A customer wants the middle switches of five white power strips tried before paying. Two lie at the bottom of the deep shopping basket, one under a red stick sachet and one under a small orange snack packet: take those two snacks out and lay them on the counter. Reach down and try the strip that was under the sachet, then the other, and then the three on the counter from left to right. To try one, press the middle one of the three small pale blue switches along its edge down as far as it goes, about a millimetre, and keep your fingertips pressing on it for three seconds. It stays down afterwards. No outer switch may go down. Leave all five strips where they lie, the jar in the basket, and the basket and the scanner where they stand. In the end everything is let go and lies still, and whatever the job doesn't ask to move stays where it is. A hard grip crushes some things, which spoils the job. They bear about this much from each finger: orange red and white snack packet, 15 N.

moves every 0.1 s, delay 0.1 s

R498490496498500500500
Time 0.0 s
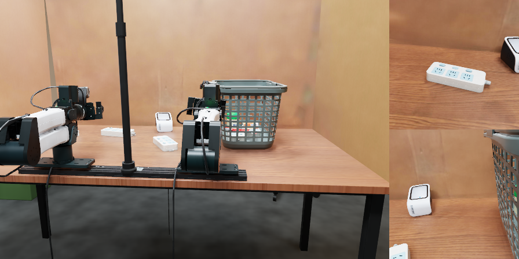C513 R516546550493499600599513507097 L397554559506511599599491495098

R496481492496499499500
R496455484493499497500
R497432479492500494500
R503424485490502491500
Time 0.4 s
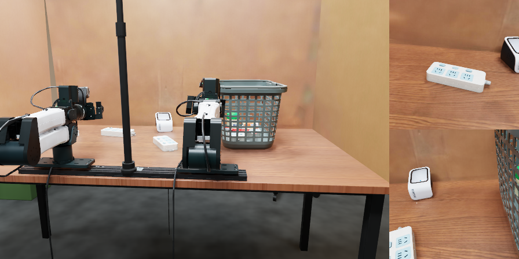C513 R515545547492515599599514506097 L397554559506511599599491495098

R510426493490504488500
R518436506488505487500
R522442513488506487500
R526452521488505488500
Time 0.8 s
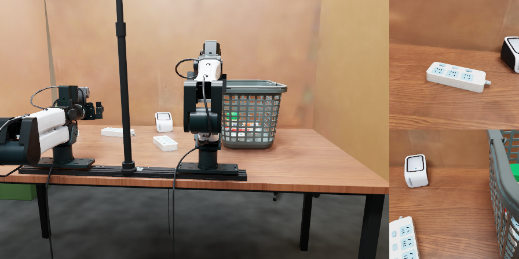C513 R518525545496535593600506502097 L397554559506511599599491495098

R527459525489504488500
R523468522493502490500
R522473524494501491500
R524475525493501492500
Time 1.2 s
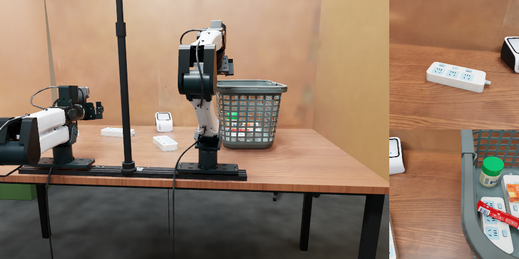C513 R527516553506553584600496496097 L397554559506511599599491495098

R525475527492501492500
R527479529492501492500
R529481531492501492500
R530479530493501491500
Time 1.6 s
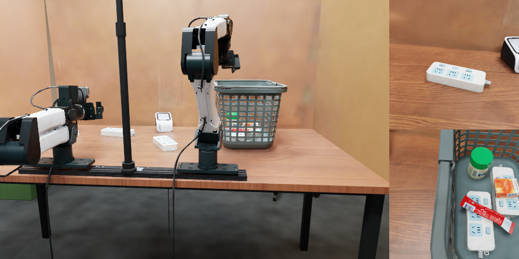C513 R535514564509566575600491497097 L397554559506511599599491495098

R531481531493501491500
R532484531493501491500
R532485529493501492500
R524486520496500493500
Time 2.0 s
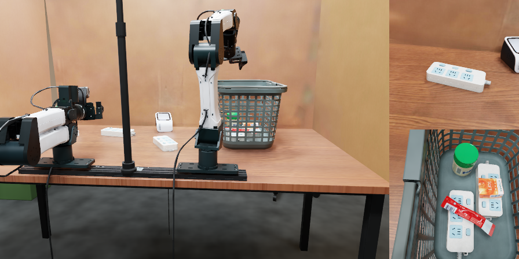C513 R544512574513575565599485498097 L397554559506511599599491495098

R521487517498500493500
R518487514499500494500
R518488515499501495500
R516491513499501495500
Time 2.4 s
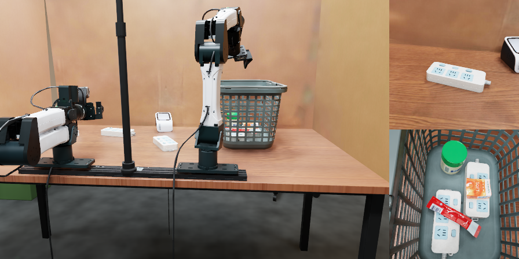C513 R549511579515578561598482500097 L397554559506511599599491495098

R514490511500501496500
R512490508500501496500
R512490508500501496500
R511490508500501496500
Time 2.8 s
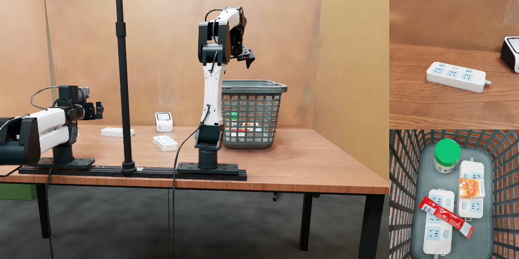C513 R552511582516580558598480501097 L397554559506511599599491495098

R511491508501502497500
R511491507501502497500
R509491504501501497500
R507491503502501498500
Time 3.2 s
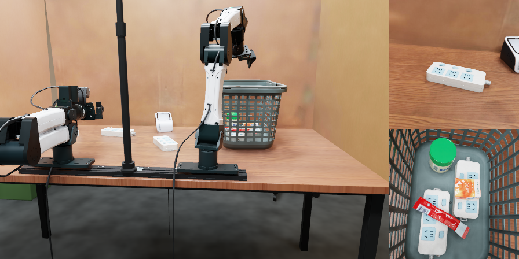C513 R554511584518581556598478501097 L397554559506511599599491495098

R505491502502501498500
R504491501502501498500
R504491501502501498500
R504492502503501498500
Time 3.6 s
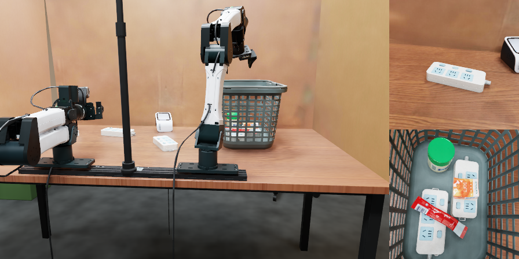C513 R554511585518581556597477501097 L397554559506511599599491495098

R503493501
R502496501
R502496501
R502496501
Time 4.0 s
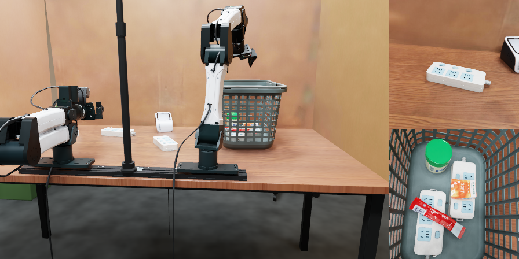C513 R555510585519581556597477500097 L397554559506511599599491495098

R501496500
R500497500
R499497500
R499498500
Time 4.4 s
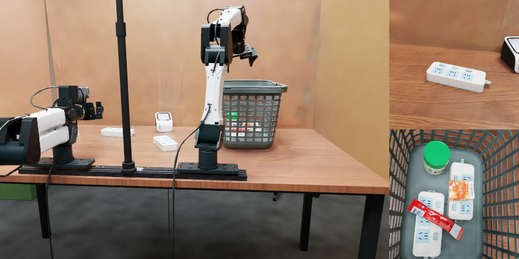C513 R555510585520580557597476500097 L397554559506511599599491495098

R499498499
R499498499
hold
hold
hold
R499498499
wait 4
R501506501498497500460
R502514503496493500460
R505528505493487500468
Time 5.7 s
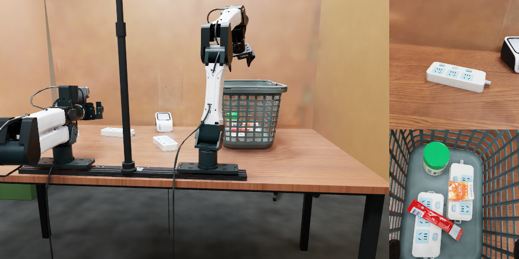C513 R556509585520580557597475501058 L397554559506511599599491495098

R506543508489481501486
R503543509489483502493
R502552511488481503500
R501557510487479503500
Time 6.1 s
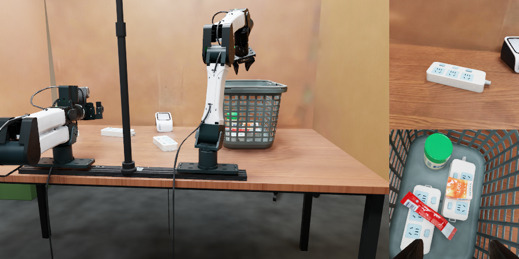C513 R558514586515582555595473514044 L397554559506511599599491495098

R501549508489483503500
R501553508488481504500
R501556508488479504500
R501551507490482504500
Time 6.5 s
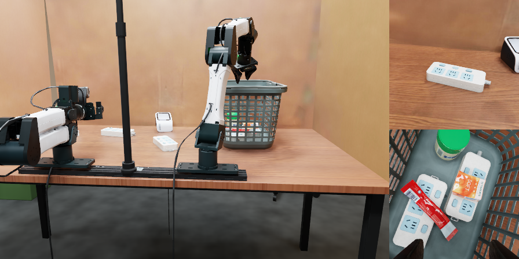C513 R560525589506587549591474534044 L397554559506511599599491495098

R501556506489481504500
R500557505489479504500
R500551504490482504500
R500556503490481504500
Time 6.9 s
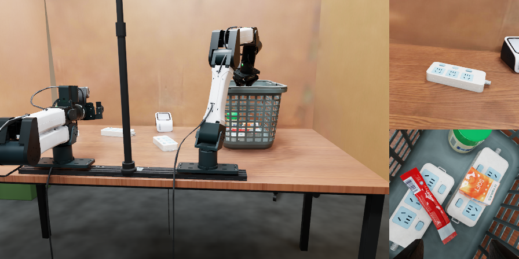C513 R562535591500590544584477548044 L397554559506511599599491495098

R499558502490479505500
R499553501491482505500
R498556500490481506500
R497554499491482506500
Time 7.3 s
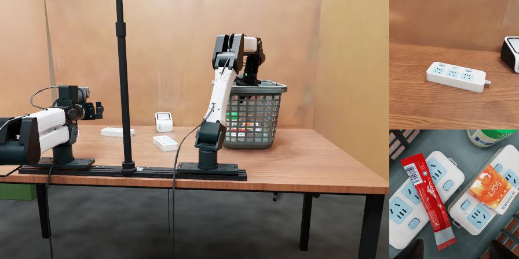C513 R563546593493593537575481564044 L397554559506511599599491495098

R496553499491482506500
R495542498493487505500
R494537497494488506500
R493534497494490506500
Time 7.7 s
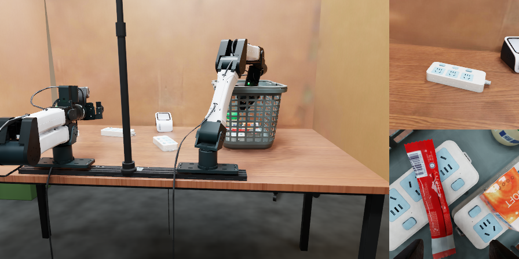C513 R564556594487594530564484575044 L397554559506511599599491495098

R493537497494490507500
R494537496494492507500
R494533496494493507500
R493531496494494507500
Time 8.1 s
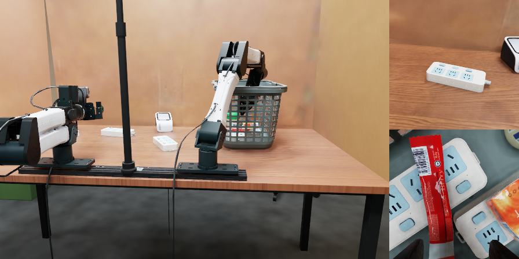C513 R563560594485595528558486580044 L397554559506511599599491495098

R493532496494494507500
R493531496494494507500
R493528496495495507500
R493525496495496507500
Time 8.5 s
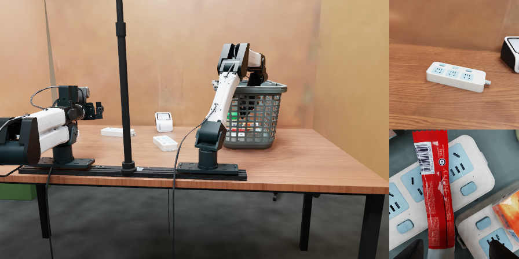C513 R563564594482595525554488583044 L397554559506511599599491495098

R494522495496498506500
R494520496496498506500
R494520495495499506500
R494520495495499506500
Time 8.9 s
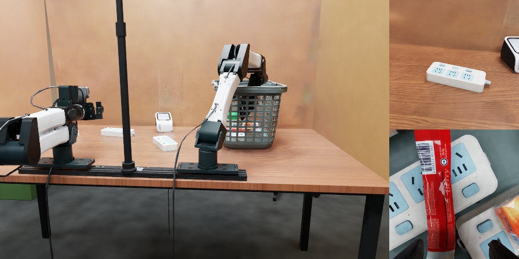C513 R563565594482595524552488584044 L397554559506511599599491495098

R494520495495499506500
R495517496496500505500
R496511496497500504500
R497506497498500503500
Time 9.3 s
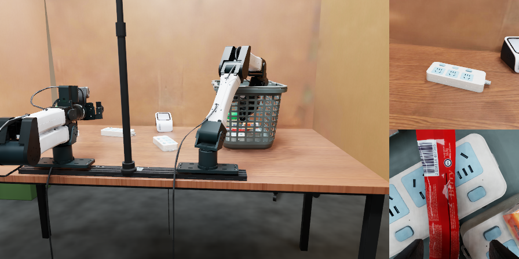C513 R562569594478595522552492585044 L397554559506511599599491495098

R498503498
R498502499
hold
hold
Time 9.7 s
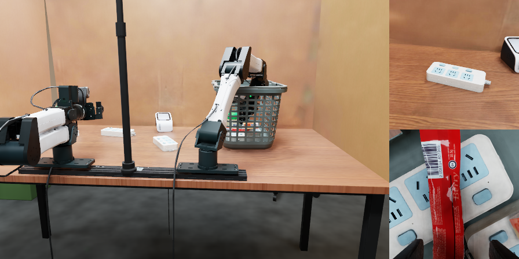C513 R562570594476595521552494585044 L397554559506511599599491495098

hold
R498503499
R497505499
R496507499
R496505502
R497503502
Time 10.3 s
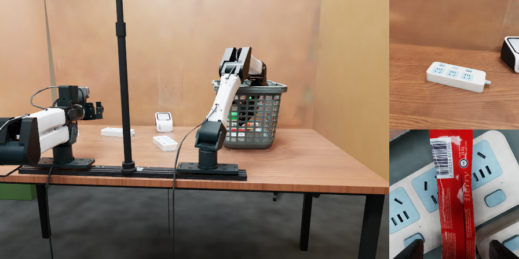C513 R561573592475595519553497585044 L397554559506511599599491495098

R497500502502501498500
R497499503503501498500
R497498505503501498500
R497496505503500498500
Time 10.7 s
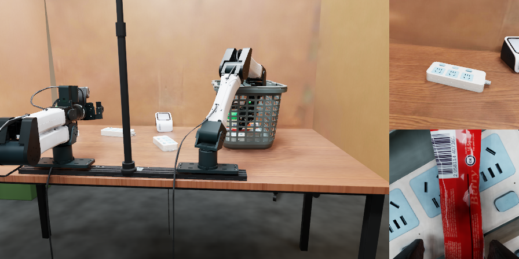C513 R560578591474595518553499585044 L397554559506511599599491495098

R497496506504500497500
R497498506504500497500
R496497506503500498500
R496496505502500498500
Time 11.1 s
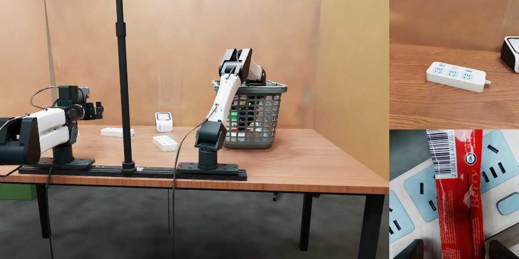C513 R561580592475595519553497585044 L397554559506511599599491495098

R496498505
R496498505
R500500500500500500500
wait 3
R500500502501500499495
R500500502501500499495
R500500501500500500494
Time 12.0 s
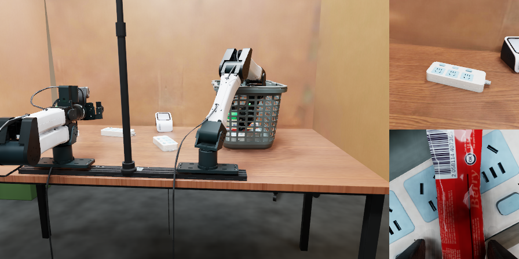C513 R560580592475595519553497585040 L397554559506511599599491495098

R500500500500500500494
R500500501500500499494
R500500501500500499494
R500500501500500499494
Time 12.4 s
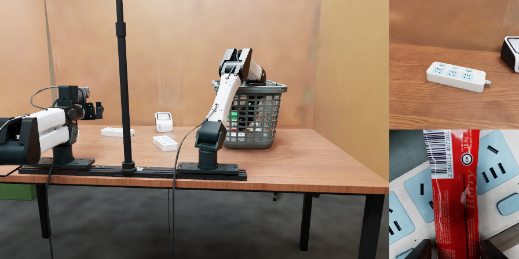C513 R560580592475595519553497585032 L397554559506511599599491495098

R500500500500500499494
R500500500500500500494
R500500500500500500494
R500500500500500499495
